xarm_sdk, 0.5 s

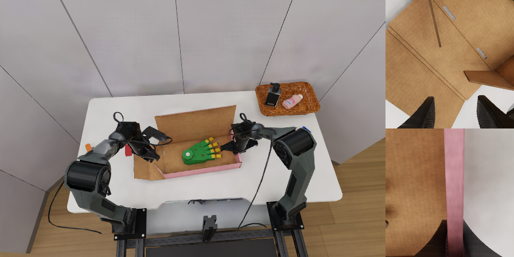R 275 -175 40, 0 -1 -100, 10 -99 1, 8. L 241 223 116, -7 -10 -99, -55 -82 12, 40. Camera -147 23 1051, 48 0 -88, -4 -100 -2
right.set_servo_cartesian([275.3, -175.0, 40.2, 179.5, 0.2, 6.0])
right.set_gripper_position(71)
left.set_servo_cartesian([240.8, 223.0, 116.2, 173.0, 0.3, -33.8])
left.set_gripper_position(340)

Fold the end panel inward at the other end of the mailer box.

right.set_servo_cartesian([273.8, -170.0, 40.9, 179.8, 0.2, 6.1])
right.set_gripper_position(0)
left.set_servo_cartesian([237.5, 238.3, 125.1, 168.8, -0.1, -8.5])
left.set_gripper_position(163)
